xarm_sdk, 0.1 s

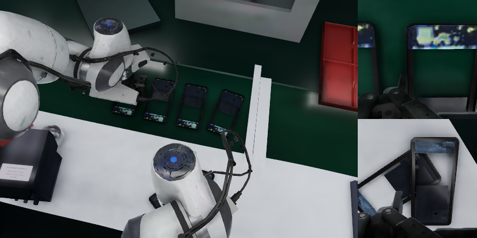R 246 7 110, -1 -5 -100, -78 62 -2, 88. L 589 265 1, -1 0 -100, -1 100 0, 77. Camera 75 -27 947, 45 10 -89, 22 -97 0
right.set_servo_cartesian([245.7, 6.6, 110.2, -178.8, -2.6, -128.6])
right.set_gripper_position(844)
left.set_servo_cartesian([589.1, 265.4, 1.3, -179.8, -0.3, -179.2])
left.set_gripper_position(738)

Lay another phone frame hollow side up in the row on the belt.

right.set_servo_cartesian([245.7, 6.5, 110.2, -178.7, -2.6, -128.6])
right.set_gripper_position(850)
left.set_servo_cartesian([587.0, 265.8, 0.4, -179.9, -0.2, -179.8])
left.set_gripper_position(350)
